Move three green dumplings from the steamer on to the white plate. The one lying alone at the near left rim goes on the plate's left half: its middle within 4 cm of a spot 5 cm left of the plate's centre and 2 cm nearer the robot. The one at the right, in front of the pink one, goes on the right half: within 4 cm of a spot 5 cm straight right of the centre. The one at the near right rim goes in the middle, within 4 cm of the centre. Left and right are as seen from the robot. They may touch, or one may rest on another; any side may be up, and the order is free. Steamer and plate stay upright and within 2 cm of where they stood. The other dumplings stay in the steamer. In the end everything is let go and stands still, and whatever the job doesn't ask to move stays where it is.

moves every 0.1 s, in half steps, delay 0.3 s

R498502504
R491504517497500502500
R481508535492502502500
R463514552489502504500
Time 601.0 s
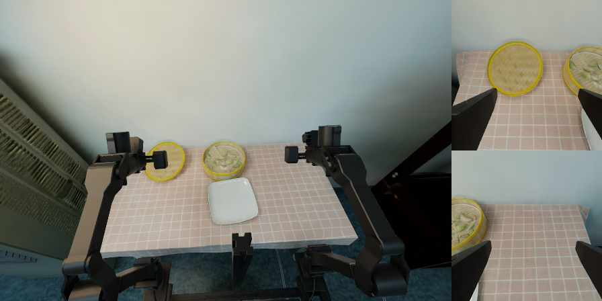C548 R574635374497563578600500504087 L422630363496565575600499507085

R452524564487502505500
R439536574486502504500
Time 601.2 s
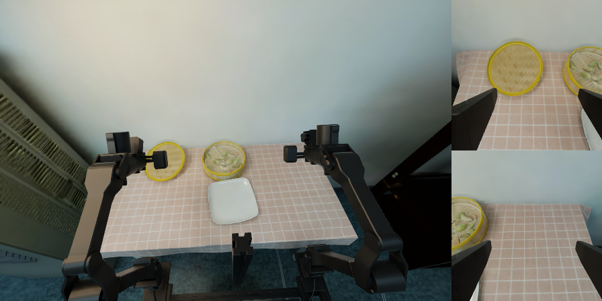C548 R572635376496564576600501504087 L422630363496565575600499507085

R427548581483504503500
R412560583482504501500
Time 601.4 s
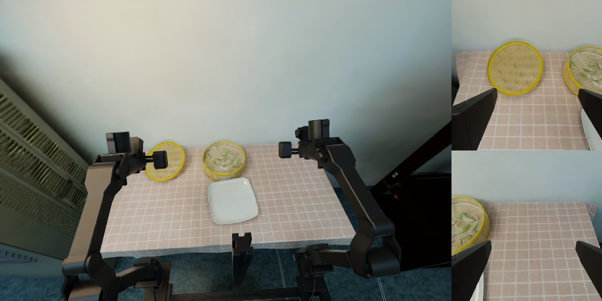C548 R568637381496568574600502503087 L422630363496566575600499507085

R403574579482504501500
R393584571484504500500
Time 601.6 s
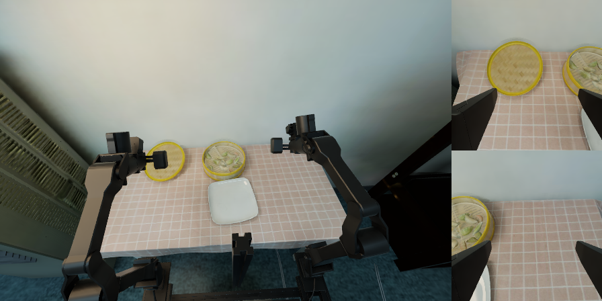C548 R559643391496573569600504502087 L422630363496566575600499507085

R387594560485504498500
R385598550486504497500
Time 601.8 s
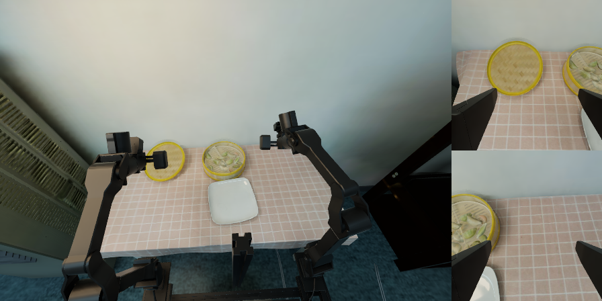C548 R550651399496577564600504501087 L422630363496566575600499507085

R390600535488504496500
R399598523490502494500
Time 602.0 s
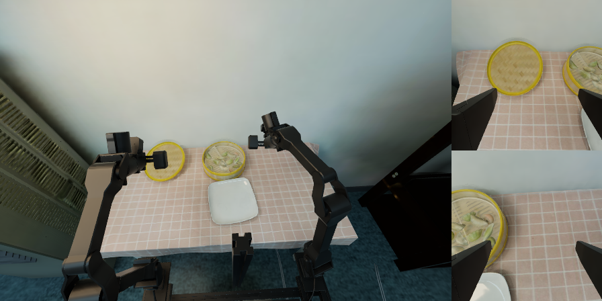C548 R541658404497580560600504500087 L422630363496566575600499507085

R413590514492502495500
R430574507495502496500
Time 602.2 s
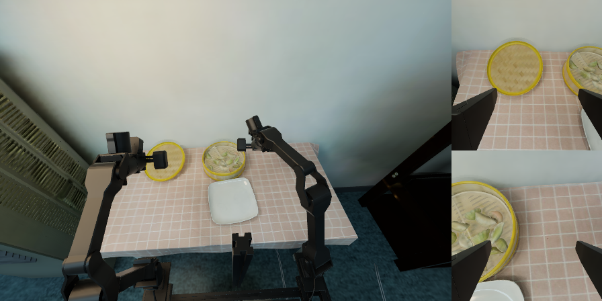C548 R530669408500583556600502498087 L422630363496566575600499507085

R450558502495502496500
R470534501
